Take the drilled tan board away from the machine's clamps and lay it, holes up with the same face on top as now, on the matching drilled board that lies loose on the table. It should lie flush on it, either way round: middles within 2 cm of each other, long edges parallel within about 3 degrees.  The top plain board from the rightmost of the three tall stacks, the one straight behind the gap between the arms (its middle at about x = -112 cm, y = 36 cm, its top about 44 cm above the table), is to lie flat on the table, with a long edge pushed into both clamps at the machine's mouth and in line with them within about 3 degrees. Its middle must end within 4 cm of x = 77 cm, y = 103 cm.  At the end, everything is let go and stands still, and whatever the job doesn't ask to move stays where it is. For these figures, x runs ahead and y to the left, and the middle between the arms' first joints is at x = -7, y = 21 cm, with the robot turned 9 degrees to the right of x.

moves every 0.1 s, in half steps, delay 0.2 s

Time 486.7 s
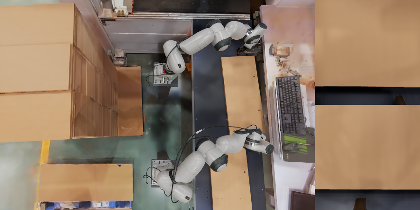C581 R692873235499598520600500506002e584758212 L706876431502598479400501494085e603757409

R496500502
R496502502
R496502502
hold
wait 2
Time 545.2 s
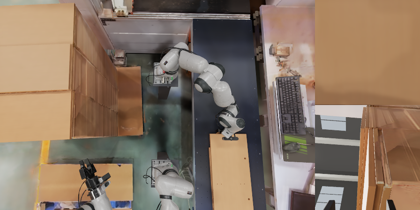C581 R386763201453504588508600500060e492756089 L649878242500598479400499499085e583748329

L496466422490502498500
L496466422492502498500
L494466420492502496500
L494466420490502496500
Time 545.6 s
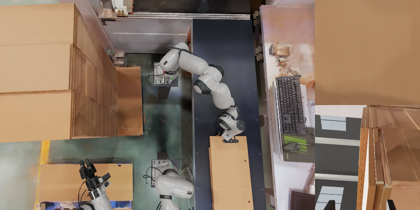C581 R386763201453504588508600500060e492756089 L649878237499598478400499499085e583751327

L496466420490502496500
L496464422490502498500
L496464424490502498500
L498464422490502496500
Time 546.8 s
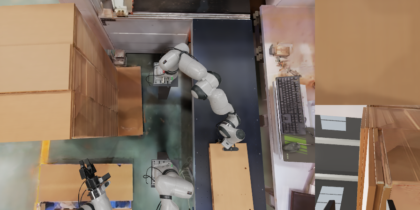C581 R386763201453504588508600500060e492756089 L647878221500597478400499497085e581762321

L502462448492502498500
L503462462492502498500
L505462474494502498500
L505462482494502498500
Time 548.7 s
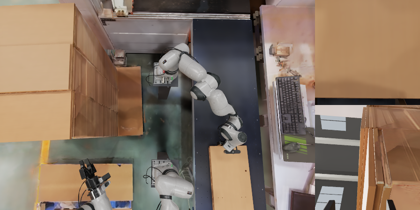C581 R386763201453504588508600500060e492756089 L649873217501597478400500497085e581764320

L491498474
L491498466
L491498458
L491502452
L492506450
L493510454
L493514460
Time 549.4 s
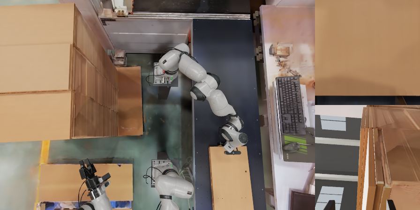C581 R386763201453504588508600500060e492756089 L649871215500598478400499498085e581765319

L493516468
L493516472
L492518486
L492518494
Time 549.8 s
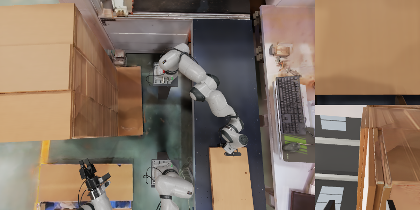C581 R386763201453504588508600500060e492756089 L649871213500597478400500498085e580767318

L492518500
L492518506
L492518512
L491518518
L491516524
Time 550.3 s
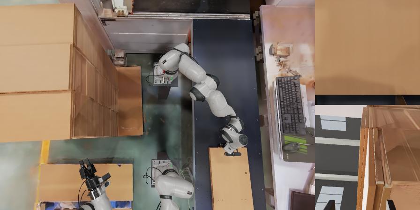C581 R386763201453504588508600500060e492756089 L649871213500597477400500498085e580767318

L489516526
L489516526
L487516524
L487516522
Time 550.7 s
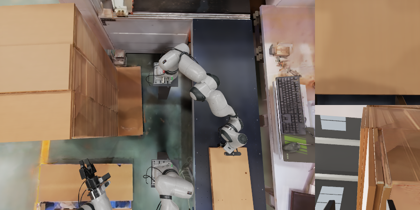C581 R386763201453504588508600500060e492756089 L649871213502597476400501497085e580766319

L487516520
L489518520
L487516518
L490514514
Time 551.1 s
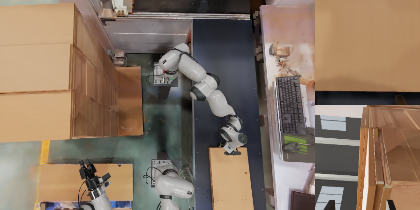C581 R386763201453504588508600500060e492756089 L649871214502597476400502498085e580765319

L492508508
L494502502
hold
hold
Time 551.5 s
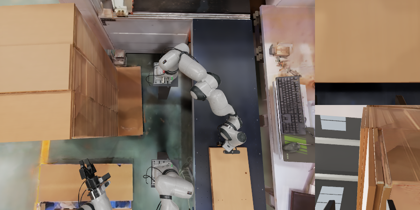C581 R386763201453504588508600500060e492756089 L648873216501597476400500498085e581763320

hold
hold
hold
hold
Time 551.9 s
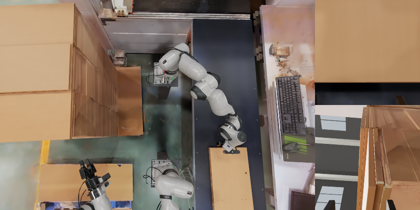C581 R386763201453504588508600500060e492756089 L648873216500597476400500498085e581762320

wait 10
L498464514
L495424530500498498500
L477396523498494496500
L458382515498490492500
L430388496496486490500
L409400479496480488500
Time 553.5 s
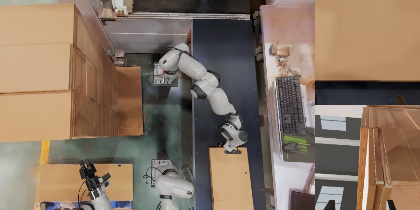C581 R386763201453504588508600500060e492756089 L648864216502597474400501498085e579757321

L391412469494478484500
L385420464495476482500
L383420472495478478500
L384416482495478478500
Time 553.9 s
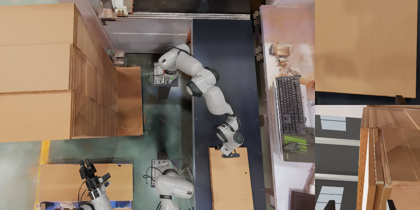C581 R386763201453504588508600500060e492756089 L638850210508595471400505492085e571745321

L386412499495482476500
L386410511495484476500
L383410526495486476500
L379412536493488476500
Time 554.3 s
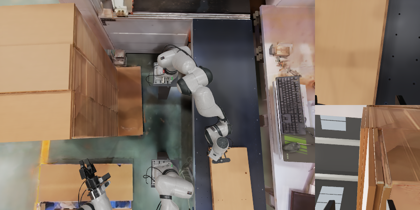C581 R386763201453504588508600500060e492756089 L618837200522592468403517483085e555735321

L389424545493492480500
L398436551492494484500
L408446553492496488500
L441464546494496492500
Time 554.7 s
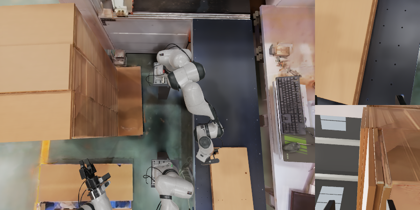C581 R386763201453504588508600500060e492756089 L600825200534588466406528479085e541725325

L439466546494496494505
L435466544492498494505
L423460544490500492500
L435468538492500494500
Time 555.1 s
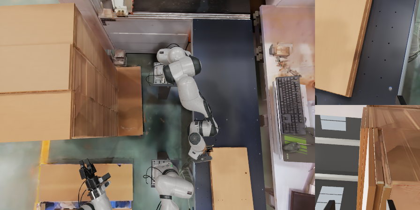C581 R386763201453504588508600500060e492756089 L590819204538585464408532477088e534719332

L429466540492500496500
L425466542492500498500
L417462545490500498500
L433470540492500500500
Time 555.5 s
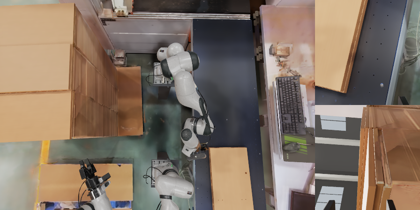C581 R386763201453504588508600500060e492756089 L580814207541583461409534477090e531715338

L431470542492500502500
L429468542492498504500
L419464544492498504500
L435470540494498502500
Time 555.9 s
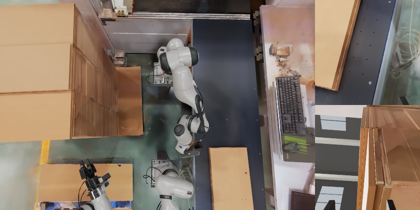C581 R386763201453504588508600500060e492756089 L569810210540581457409533477090e529711344

L431470538494498504500
L427470538494498506500
L415466537492498508500
L433472534494498506500
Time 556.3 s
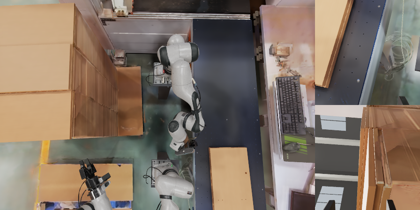C581 R386763201453504588508600500060e492756089 L559806213538580455408530476090e529708350

L429470534494498508500
L427468534494498510500
L415466533494498512500
L431472530496496510500
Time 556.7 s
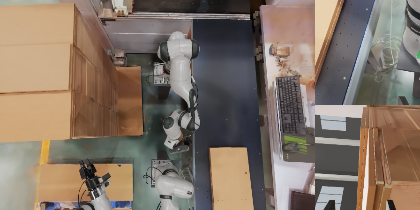C581 R386763201453504588508600500060e492756089 L548803215534581452406525476090e529707355

L427472530496496512500
L423470530498496516500
L411468529497496518500
L429474528498496514500
